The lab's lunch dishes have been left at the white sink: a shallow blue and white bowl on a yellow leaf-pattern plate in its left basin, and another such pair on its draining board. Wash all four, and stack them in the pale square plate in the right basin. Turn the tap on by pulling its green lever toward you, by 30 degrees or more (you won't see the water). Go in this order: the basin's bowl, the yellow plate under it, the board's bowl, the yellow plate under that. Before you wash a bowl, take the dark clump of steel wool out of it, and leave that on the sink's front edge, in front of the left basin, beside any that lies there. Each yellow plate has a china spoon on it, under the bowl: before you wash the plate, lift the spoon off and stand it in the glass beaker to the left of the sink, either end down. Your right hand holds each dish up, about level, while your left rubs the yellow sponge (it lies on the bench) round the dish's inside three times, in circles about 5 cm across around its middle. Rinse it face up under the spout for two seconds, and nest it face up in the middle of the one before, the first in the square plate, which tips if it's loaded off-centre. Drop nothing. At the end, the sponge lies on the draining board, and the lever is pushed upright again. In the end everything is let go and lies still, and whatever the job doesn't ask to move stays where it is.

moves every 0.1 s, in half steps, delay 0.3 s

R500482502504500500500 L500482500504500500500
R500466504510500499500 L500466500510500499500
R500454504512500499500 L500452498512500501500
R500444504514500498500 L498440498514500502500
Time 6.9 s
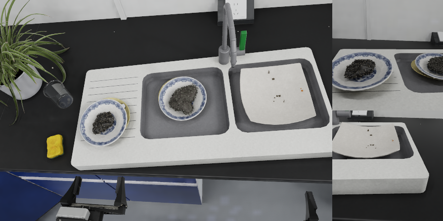C559 R571680288503526596600496498099 L425669300509503600600500491099

R499418510516500498500 L502406504517502504500
R500398518518500498500 L507372511519504506500
R500410554508498499500 L521394544497508506500
R498434587498498500500 L536432574473514509500
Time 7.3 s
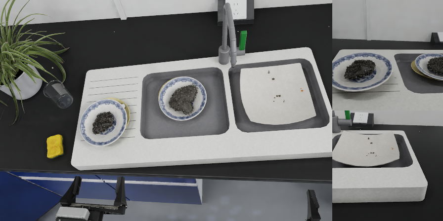C559 R571675288503522598600496498099 L425668300509502600600500491099

R498456609490498503500 L547462595459516509500
R497464615491498505500 L551472601455516507500
R491466622491498505500 L556476604454514505500
R486466624493496507500 L562476606456514505500
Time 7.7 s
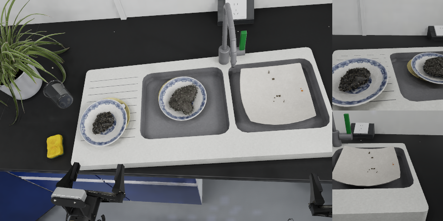C559 R571664297503523597600497498099 L428660308514516598599502486099

R476468629497494506493 L573480611458512503500
R468472632501492506493 L583486612460512502500
R455474638506488503488 L593490612466510502500
R447474641510486503491 L601488612470508501500
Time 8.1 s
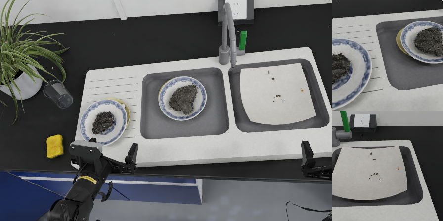C559 R570662316500533594600500500097 L437662324520549585597500478099

R439466642514484500488 L605482611472506501500
R437460640516486500491 L605478609474502503500
R435456638516486498487 L604472605477500507500
R437452636516488498491 L604468603477498509500
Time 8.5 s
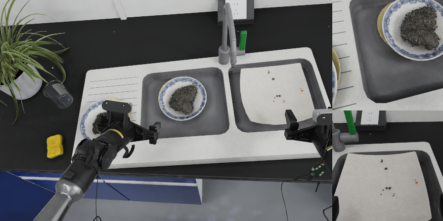C559 R563665340494538592600504505082 L451669343521573565596496473099

R439442636518488498488 L591468591483496510500
R438434634518490498491 L579470578487494509500
R438426632518490500487 L547472545498496504500
R438418630518490498491 L524468519506498499500
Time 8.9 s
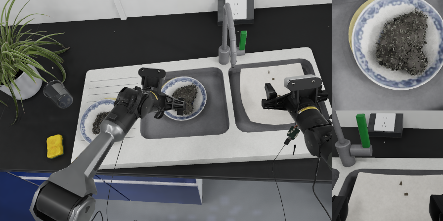C559 R552668365487538592599504512066 L469676362516587547596496474099

R443408617520492500489 L506444503514498496500
R447398606520494500493 L502420504517498494500
R462392573520494500494 L502410502519500494500
R475386543520496500500 L502410500519500494500
